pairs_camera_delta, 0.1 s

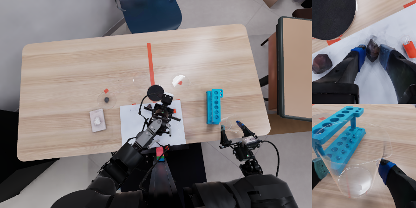R 334 95 695, -26 -90 35, 96 -26 5, 67. L 40 19 744, 17 -30 94, 94 33 -7, 18. Camera 752, 0 -19 -98

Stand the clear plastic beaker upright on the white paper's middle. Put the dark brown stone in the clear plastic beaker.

R: position x=+1 y=+1 z=+0 rotation rx=+0.0 ry=+0.1 rz=+0.3 grip=-6 | L: position x=+0 y=+0 z=+0 grip=-7
